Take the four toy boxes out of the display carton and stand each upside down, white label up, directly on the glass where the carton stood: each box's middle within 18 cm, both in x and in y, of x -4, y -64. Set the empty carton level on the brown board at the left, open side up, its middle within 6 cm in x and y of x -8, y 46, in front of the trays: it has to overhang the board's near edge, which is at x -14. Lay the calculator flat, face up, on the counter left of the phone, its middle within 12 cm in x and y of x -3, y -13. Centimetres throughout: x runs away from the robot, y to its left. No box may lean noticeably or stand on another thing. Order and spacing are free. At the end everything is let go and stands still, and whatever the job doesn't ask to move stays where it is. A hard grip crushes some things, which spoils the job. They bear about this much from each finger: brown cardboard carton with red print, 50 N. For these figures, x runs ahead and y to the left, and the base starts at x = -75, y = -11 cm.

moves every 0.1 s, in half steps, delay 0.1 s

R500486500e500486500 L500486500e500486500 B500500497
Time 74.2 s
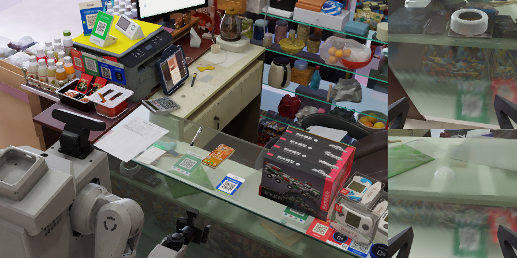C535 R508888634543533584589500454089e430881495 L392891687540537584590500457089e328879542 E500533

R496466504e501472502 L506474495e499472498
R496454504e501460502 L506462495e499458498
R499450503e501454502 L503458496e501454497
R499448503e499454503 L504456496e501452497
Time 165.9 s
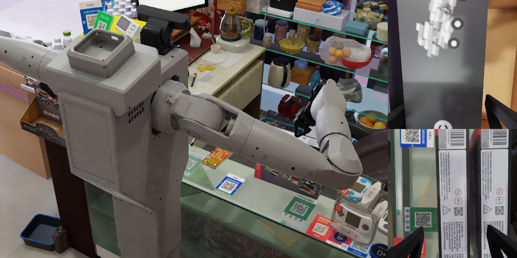C535 R603796665471594518552500585067e606749548 L348818770528596496449511414071e325716677 E500555

L495506496
L496502498
L496500498
L495500499
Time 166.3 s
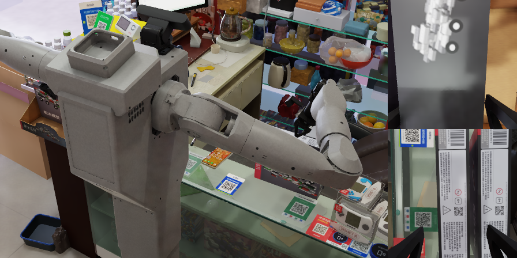C535 R603796665471594518552500585067e606749548 L348819770529596497449513415071e325715676 E500555

L495502499
L495502499
L496502498
L497500499
hold
hold
hold
hold
hold
hold
hold
hold
L500504500
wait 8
L500504500500500500460
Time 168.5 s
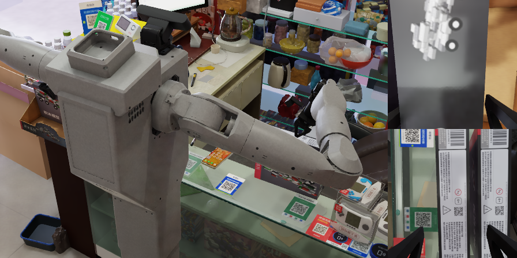C535 R603796665471594518552500585067e606749548 L347819770529596497449512415071e325715676 E500555

L500502500500500500460
L502502499500500500460
L500502500500500500460
L500504500500498500460
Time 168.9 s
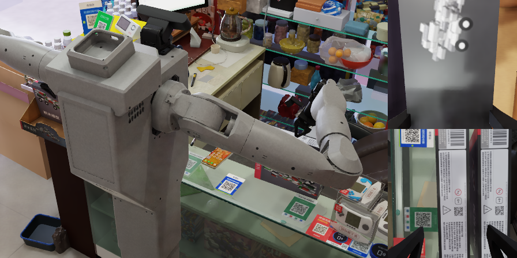C535 R603796665471594518552500585067e606749548 L347819770529596497449512415053e325714676 E500555

L500504500500498500460
R496500500502500503500 L500494500
R489498501504500507500 L499484498
R475492505510500517500 L498456497
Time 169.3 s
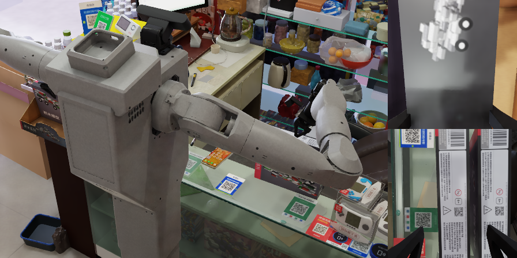C535 R602795666469593519552500585067e606750547 L347819768528596496448511415053e325712676 E500555

R465488504513500523500 L495430499
R453488502516498528505 L494402501
R448488502516498532505 L495384507
R445486504518498536505 L494376506
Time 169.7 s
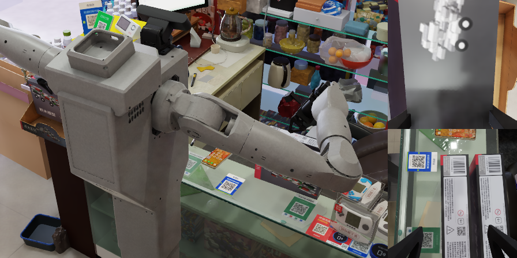C535 R595791668455585528552500585069e605750545 L345809765527596494449509414053e324702675 E500555

R445486504519498533500 L496374505
R444486502519498533500 L494370501
R444486502518498536500 L494366501
R445486504518500536505 L510376494503502498490
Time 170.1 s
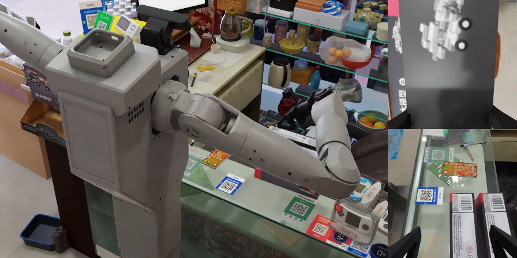C535 R584785669434564539551500586073e603753541 L344784763527596494449509415053e326682670 E500555

R444486507519500533505 L527388487501502495490
R438486505520498535505 L563422469495500487490
R438486505518498536500 L592452455490500483490
R441486506518498536500 L614478442486502480490
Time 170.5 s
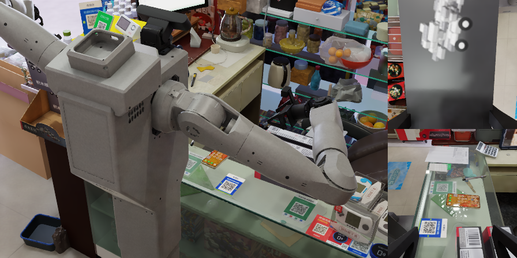C535 R575781671423544546551501586078e600757538 L351769759532594491449509415053e327672666 E500555

R442484508520498535500 L623488437484504479490
R442482508520498535500 L630492437483504478490
R442480508520500535500 L632488441484502477490
R442480508521500537506 L634488444484500472490
